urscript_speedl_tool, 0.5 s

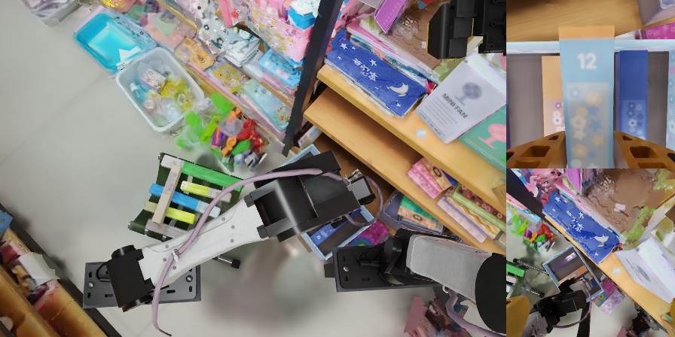R 289 396 293, -1 89 45, 100 -1 4, 94. L 215 950 186, 29 93 22, 59 1 -81, 28. Camera 704, 0 96 28, 100 0 0

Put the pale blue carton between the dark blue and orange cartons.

speedl(in_tool([0.000, 0.000, 0.000, 0.00, 0.00, 0.00]), a=5) # right
rq_move(0) # right
speedl(in_tool([-0.029, -0.002, 0.034, 0.00, 0.00, 0.00]), a=5) # left
rq_move(193) # left
